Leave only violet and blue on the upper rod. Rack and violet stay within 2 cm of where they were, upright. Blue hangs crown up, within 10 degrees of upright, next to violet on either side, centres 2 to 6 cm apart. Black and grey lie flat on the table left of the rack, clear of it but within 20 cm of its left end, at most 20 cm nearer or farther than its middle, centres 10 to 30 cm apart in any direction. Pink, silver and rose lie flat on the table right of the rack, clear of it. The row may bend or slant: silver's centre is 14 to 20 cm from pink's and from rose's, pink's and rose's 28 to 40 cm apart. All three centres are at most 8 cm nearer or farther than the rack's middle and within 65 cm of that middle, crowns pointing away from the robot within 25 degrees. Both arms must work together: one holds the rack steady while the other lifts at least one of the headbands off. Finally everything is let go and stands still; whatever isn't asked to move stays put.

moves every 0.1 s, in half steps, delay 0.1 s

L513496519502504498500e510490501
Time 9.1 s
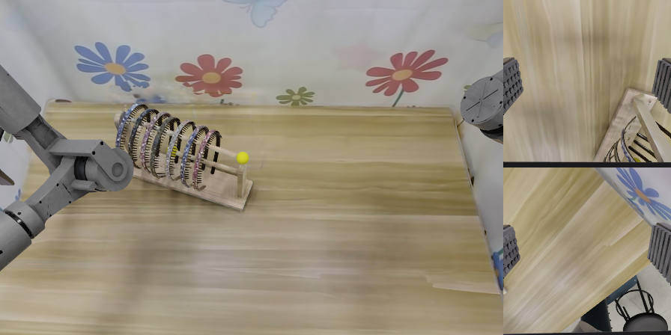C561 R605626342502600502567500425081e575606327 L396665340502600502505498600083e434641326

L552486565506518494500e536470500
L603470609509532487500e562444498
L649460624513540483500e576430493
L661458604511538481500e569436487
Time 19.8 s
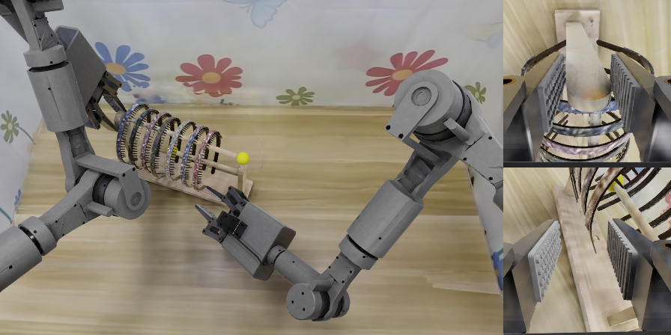C561 R477692337437540567552458574032e559604320 L433672368518598509532485593032e439646320

R485508517500500500492
R483510519500500500494e529530510
R483512521e535536512
R493510516
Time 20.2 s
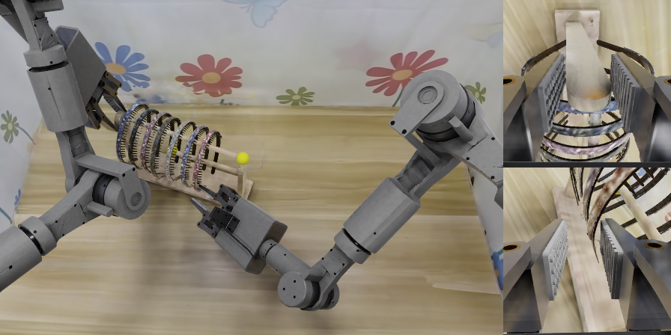C561 R473694341437540567552458574023e561607320 L433672368518598509532485593032e439646320

R498502506498500500478
R500500500500500500478
R502500500500500500486
hold
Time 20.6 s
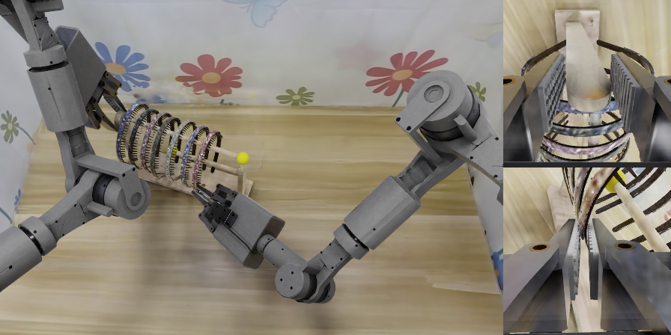C561 R473694342437540567552458574005e563609321 L433672368518598509532485593032e439646320

hold
hold
R510488499
R520474501
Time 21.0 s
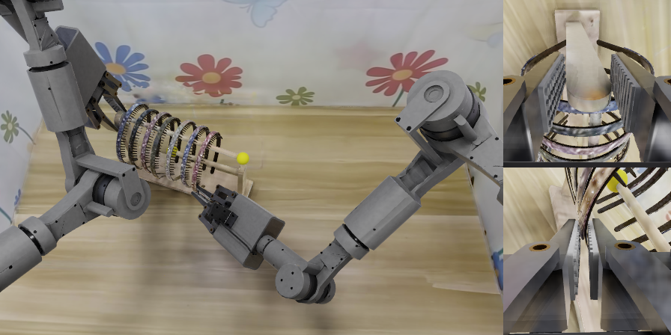C561 R473694341437540566552458575005e564608321 L433672368518598509532485593032e439646320

R523460509e537480516
R523452515e543474517
R519440511
R510430503
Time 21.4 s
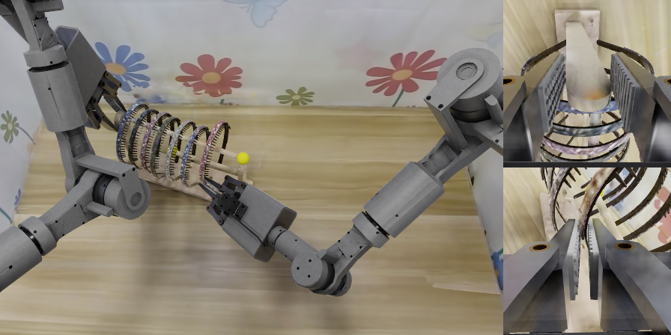C561 R477686342437540566552458575005e569602324 L433672368518598509532485593032e439646320

R501408490
R501392482
R499386488
R502386498
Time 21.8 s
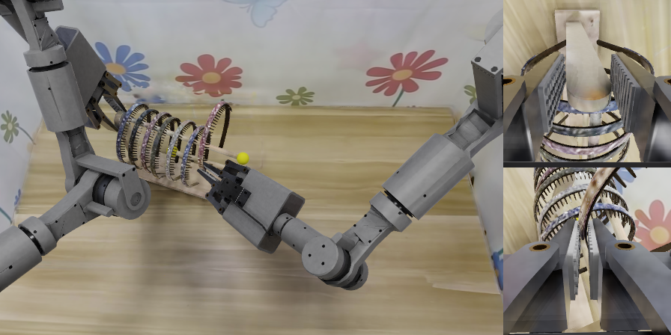C561 R478667340437541566552459575005e572585323 L433672368518598509532485593032e439646320

R513420511491500493496
R523456521481502485496e544384471
R528466530479504483496e544388463
R524464530479502481496
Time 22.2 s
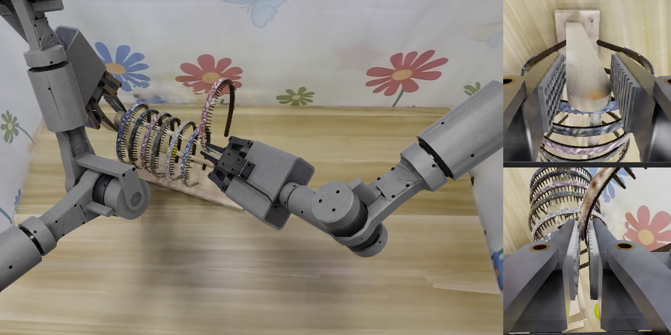C561 R482653342442555561548463579005e580562318 L433672368518598509532485593032e439646320

R526464530477502481496
R526464532479504483496
R516476523489504493496
R503488510
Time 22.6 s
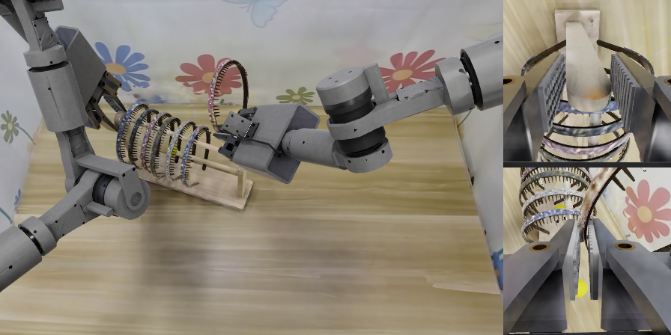C561 R487648347450568553545468583005e587549312 L433672368518598509532485593032e439646320

hold
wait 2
R511508511498504496496e502504502
R543532541493516490496e503516510
R587564574489532483496e505532522
